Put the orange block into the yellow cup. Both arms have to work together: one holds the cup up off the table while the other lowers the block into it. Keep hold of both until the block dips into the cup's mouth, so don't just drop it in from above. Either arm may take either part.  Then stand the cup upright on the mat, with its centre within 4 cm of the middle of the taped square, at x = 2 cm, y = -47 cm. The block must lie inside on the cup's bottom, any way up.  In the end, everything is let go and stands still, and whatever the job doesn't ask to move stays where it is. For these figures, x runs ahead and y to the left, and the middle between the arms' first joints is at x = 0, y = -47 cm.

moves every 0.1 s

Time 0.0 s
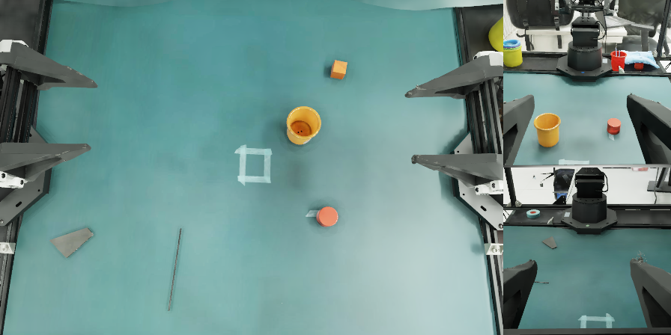C577 R542598281400505499499499600066 L457595282600500501501497400066

R501506508501503497500 L507506503500499502500
R502512516503506495500 L515512505500498505500
R504520527504510491500 L523519509501497508500
R505523534505513489500 L528519510501497509500
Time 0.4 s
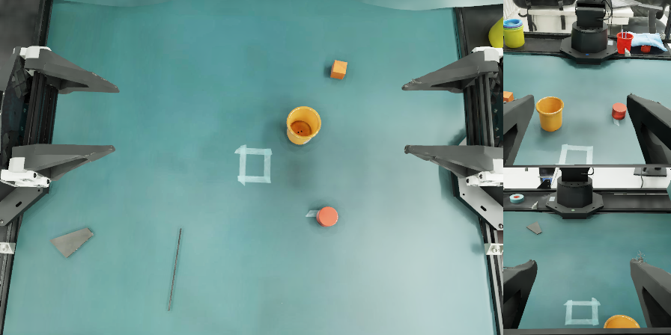C577 R543602285401510504504497600066 L461601283600508503503496400066

R504519529504511490500 L524511510501497506500
R504521528504510489500 L525510509501497505500
R503524529503510486500 L528513510501497505500
R503520526503509488500 L525509508501498504500
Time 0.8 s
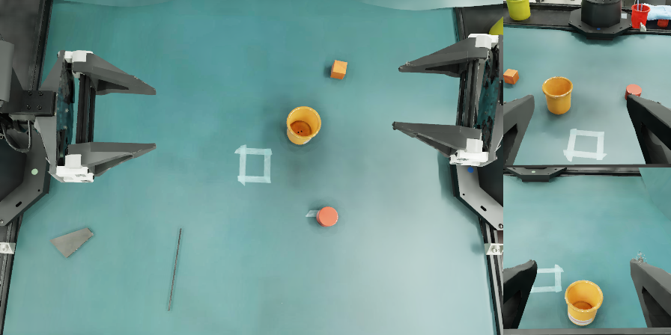C577 R545611296405526519517490598066 L471610287598521507507497400066

R503519528502509488500 L525510510500498504500
R502519529501509487500 L528512510501498504500
R501514526501508489500 L524509509501498503500
R501515527500507488500 L526510509501499502500
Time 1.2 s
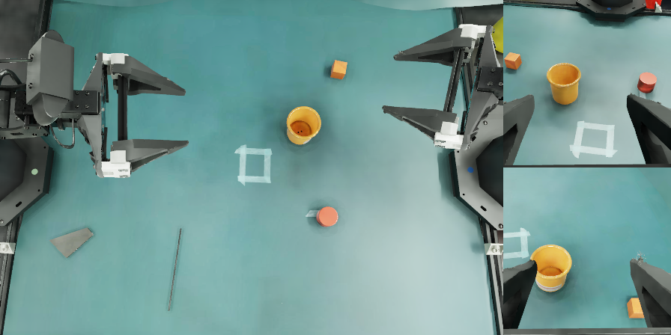C577 R546620304413541528524485596066 L479618290595529509510497401066

R501517527499507486500 L528512510501499502500
R501514524498506489500 L524509509501499502500
R501515525496506489500 L525509508501499501500
R500517527495506487500 L528512509500498501500
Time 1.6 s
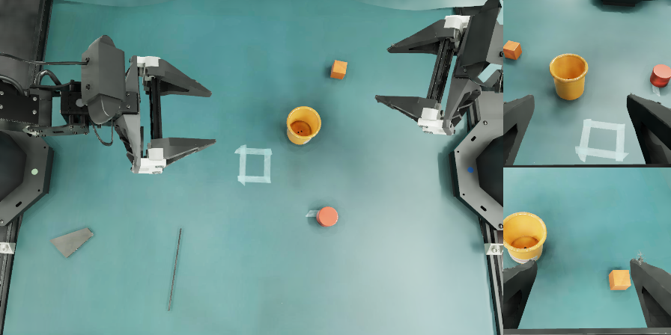C577 R547628312424556532526482595066 L487626293593535510512498401066

R500515524495506489500 L525509508500499500500
R499515524495505489500 L525510509501499500500
R498519525494503487500 L527513509501499501500
R499516523494503489500 L524509508
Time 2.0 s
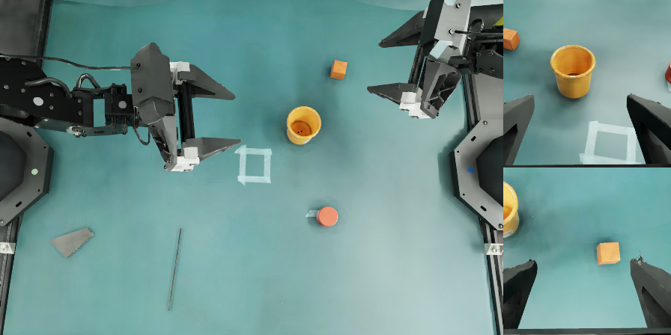C577 R548636318435570531527484595066 L494634295591539511513498401066

R499518522493503490500 L525509508501499499500
R497522523492502489500 L527512509502499499500
R497518520493501491500 L523509508
R497517518493501492500 L521507507501500498500
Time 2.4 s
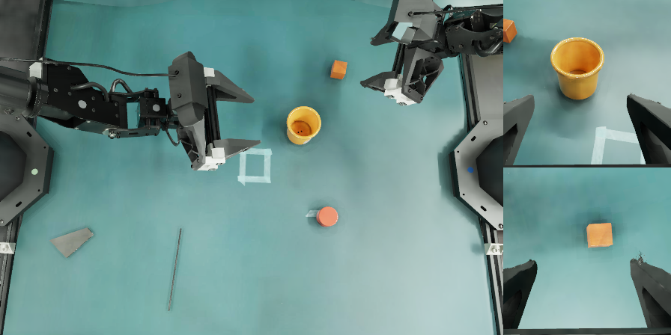C577 R548645325447581524527489596066 L502643298590543512514498401066

R495516515493499493500 L519506507501500498500
R495515513493499493500 L518505506
R497507511496500497500 L513497503501500497500
R496504509497500498500 L511495503
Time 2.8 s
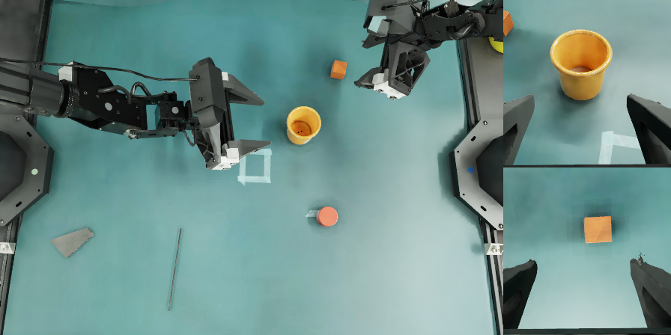C577 R548653328455588516525495597066 L506649299589545512515499401066

R496504507497499498500 L510495502501500497500
R495504507497499499500 L510495502
R496503507498499499500 L510493502501500497500
R496500506 L508490502501500497500
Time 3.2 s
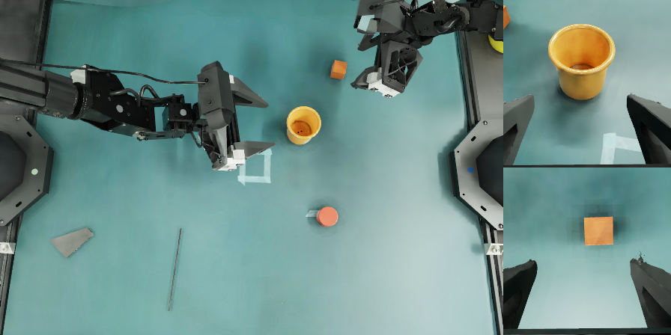C577 R547656329458590511523499597066 L508653300588546513515498401066

R496498505499500500500 L507490502501501497500
R496499505499499500500 L507491502501501497500
R496500505498499500500 L508492502501500497500
R496499505 L508491501501500497500
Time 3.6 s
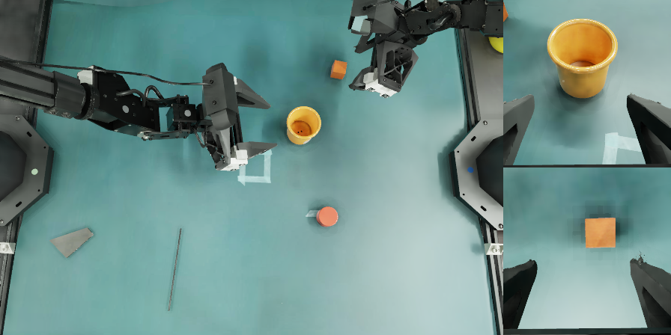C577 R547659329461592507522502598066 L509655300588547512515498401066

R497496505 L507488501501500496500
R497494505 L506485500502501496500
R497493505 L505484500502501496500
R497493505 L505484500502501496500
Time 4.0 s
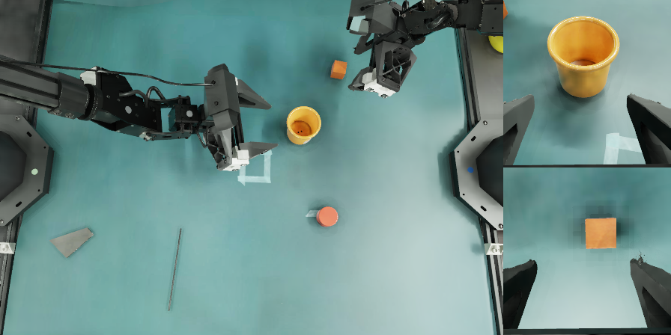C577 R547660329461592507522502598066 L510656300587547512515498401066

R497493505 L505484500502500496500
R498494504 L505484500502500496500
R499495502 L504485499501501496500
R499495501 L503487500500501497500
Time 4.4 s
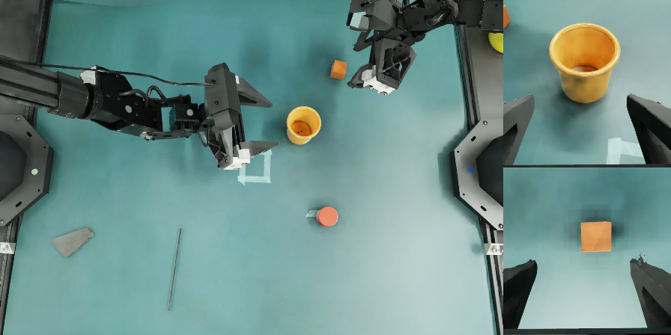C577 R546659330460591507522502597066 L510655301588546513515499401066

R499496501 L502489500
R500498501 L501494500
L500497501
hold
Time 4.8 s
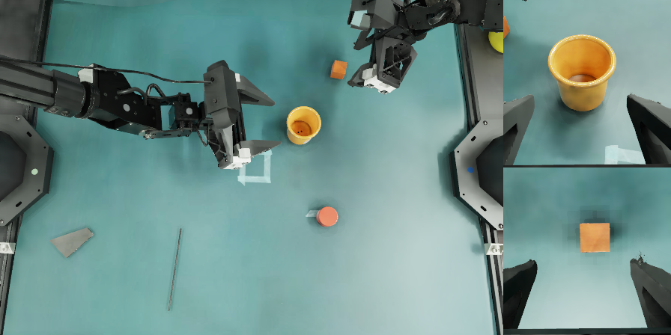C577 R546658330459591508522502597066 L511652300589544512514499401066

hold
hold
hold
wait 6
R499502501 L504503498
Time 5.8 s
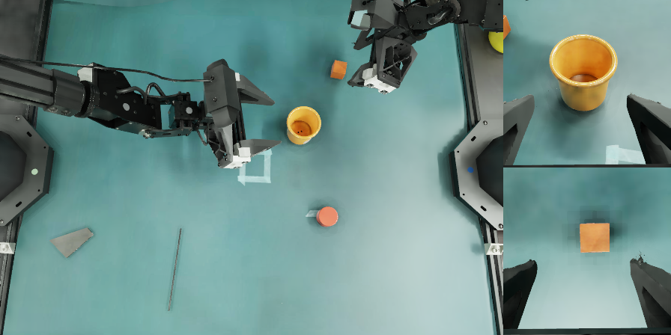C577 R546658331459591508522501597066 L511652301589544512514499401066

R497503503 L508505497
R496508504 L512511497
R494512505499499499500 L514520496
R495515505 L515525496
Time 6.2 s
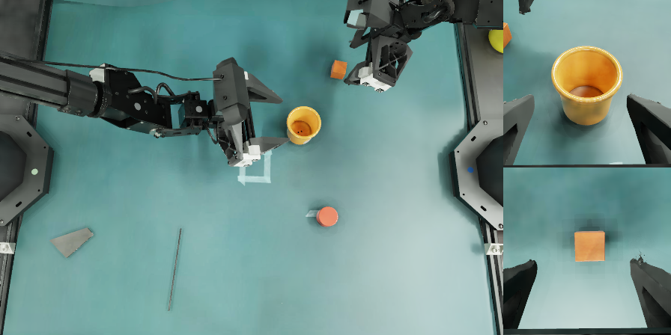C577 R545659332459591508522501598066 L514653302589543513516498401066

R494515505 L515524495
R495515504 L515523495
R495514502 L514522495
R496512500499499499500 L510519494
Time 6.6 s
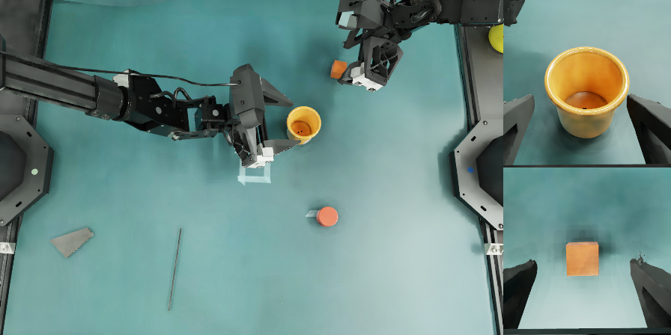C577 R543663334459591508522501598066 L520658303589543514516498401066

R497511499 L509516495
R497510499 L508514495
R497510498 L508513495
R497509498 L506514494
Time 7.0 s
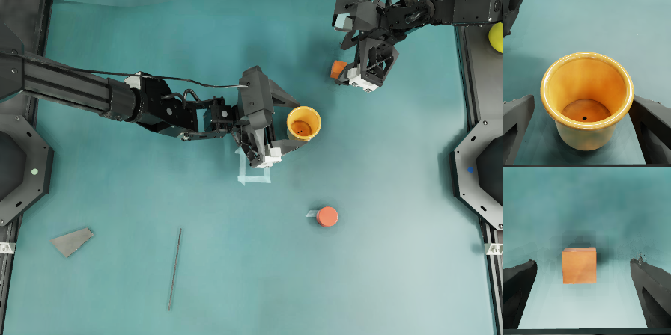C577 R542665334459591508521501598066 L523660303590542514516498401066

R497508498 L505514496
R497509497 L505514497
R497508496 L504513498
R498507496 L502511498
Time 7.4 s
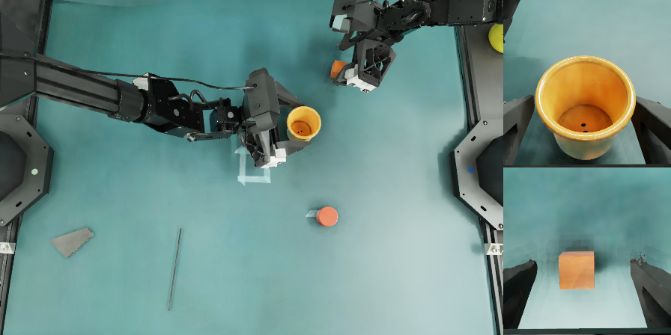C577 R541666335459591508522501598066 L525662303590542513515499401066

R498505496 L500509496
R498504495 L499509497
R499504496 L499509496
R499504496 L500507497
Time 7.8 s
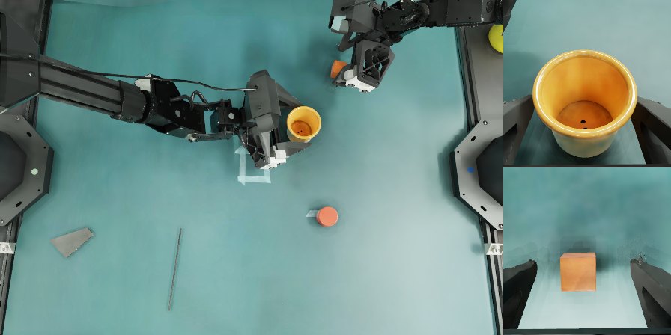C577 R541667335459591508521501598066 L525663303589543513515499401066

R500503497 L500503498
R500502498 L500503497
R500501499 L500501499
R501501498
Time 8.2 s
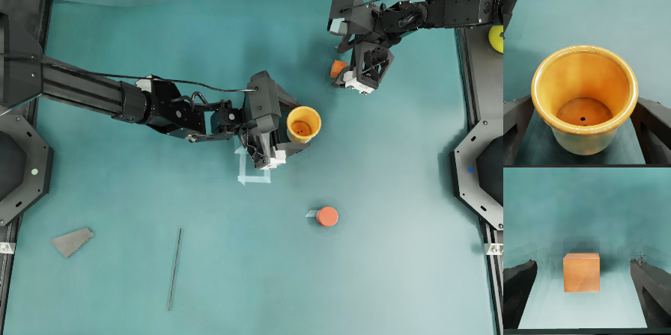C577 R541667334459591507521502598066 L525664303589544513515499401066

hold
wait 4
R500500500500500500460 L500500499500500500460
R500501500500500500460 L500500499500500500460
R500501499500500500460 L500500499500500500460
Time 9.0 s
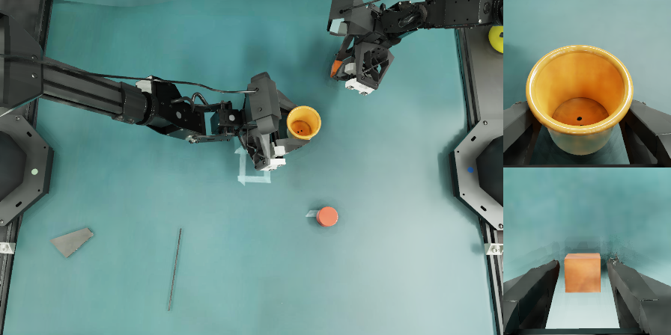C577 R541667334459591507521502598029 L525664302589544512514499401047

R500501499500500500466 L500500500500500500460
R500501500500500500477 L500499501500499500460
R501501500500500500477 L500500501500499500460
R501500500500500500477
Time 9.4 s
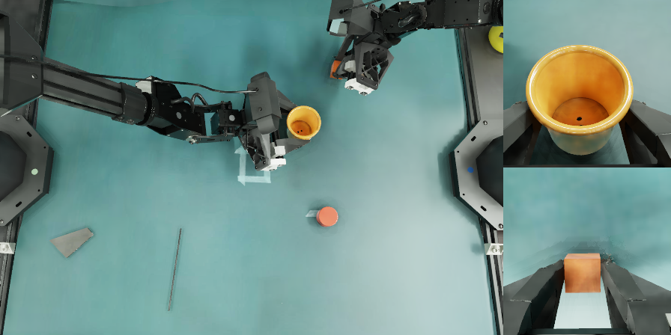C577 R541667334459591507521502598024 L525664302589544513515499401047

R498488496500498501490 L499494499501501500490
R495477492500497502490 L497490498
R488465488501494503490 L495485497500502500490
R482459486502493504490 L493480496
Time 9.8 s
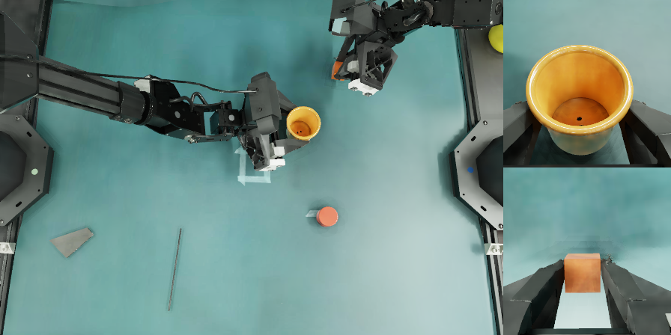C577 R539662330458591504516503599024 L525663302589545512514499401047

R479457484502492505490 L491478496
R484467490502494504490 L493483497500501499490
R483469488501493504490 L492484495
R480468485501492503490 L489484493
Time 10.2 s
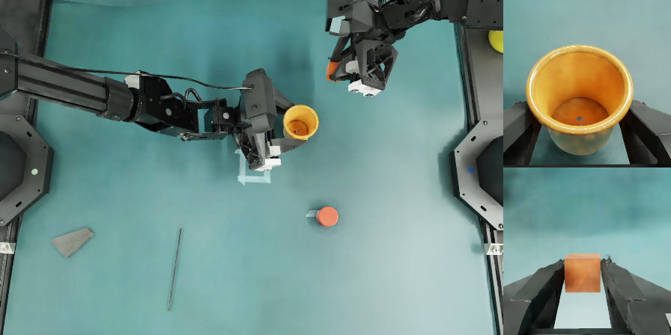C577 R535654326456590501508503600024 L523659301589545511512499401047

R477464481501491503490 L488482492500502499490
R481471486502493503490 L491485494
R480471485502493502490 L490487495
R478469483501492502490 L487487493
